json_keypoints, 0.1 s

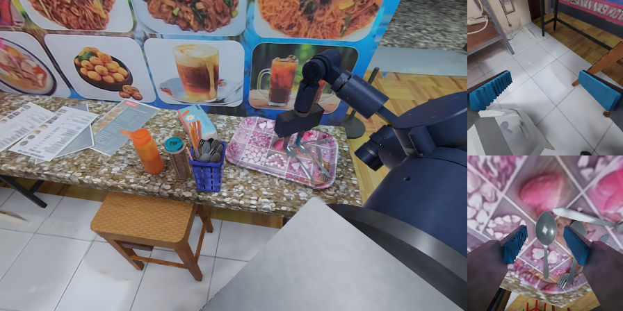R 420 -613 51, 1 0 -100, -33 -94 -1, 50. L 580 421 -158, 75 1 -66, -1 -100 -3, 91. Base. Head -42 50. Camera 133 -55 682, 48 -43 -76, -67 -74 -1
{"right": {"points": [418.4, -613.9, 170.8, 431.6, -580.4, 51.1, 408.6, -646.5, 50.5]}, "left": {"points": [489.7, 419.8, -78.3, 578.8, 364.9, -159.3, 580.4, 476.3, -156.4]}, "base": [0.0, 0.0, 0.000], "head": [-0.734, 0.873]}

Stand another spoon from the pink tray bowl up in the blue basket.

{"right": {"points": [418.7, -614.0, 169.1, 431.7, -580.9, 49.3, 409.0, -646.3, 48.8]}, "left": {"points": [489.7, 419.8, -78.3, 578.7, 365.0, -159.4, 580.4, 476.4, -156.4]}, "base": [-0.1, 0.0, 0.000]}
